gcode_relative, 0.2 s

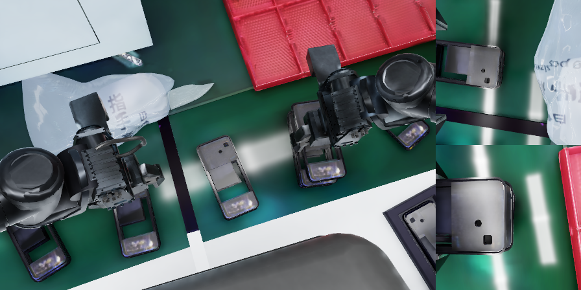R 336 -256 61, 0 1 -100, -10 -99 -1, 73. L 327 113 113, 0 0 -100, 11 -99 0, 92. Camera 145 0 907, 27 -8 -96, -27 -96 0

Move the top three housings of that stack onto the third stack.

T1 G91 G1 X-0.7 Y-29.9 Z4.0 A-0.2 B0.3 C5.2 S50.8
T2 G91 G1 X0.0 Y0.0 Z0.0 A0.0 B0.0 C0.0 S91.9
